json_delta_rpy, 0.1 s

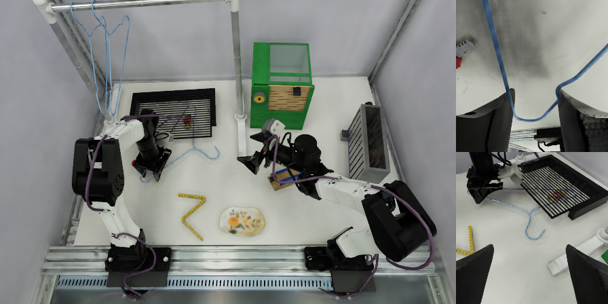R 298 -37 190, 48 87 -7, 87 -49 -1, 84. L 285 302 32, -5 3 -100, -36 -93 -1, 51. Camera -174 -13 980, 50 4 -87, 0 -100 -4

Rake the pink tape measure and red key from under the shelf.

{"right": {"grip": 0.96}, "left": {"position": {"x": -8.7, "y": 7.7, "z": 1.6}, "rotation": {"roll": 0.1, "pitch": 0.3, "yaw": -1.1}, "grip": 0.12}}
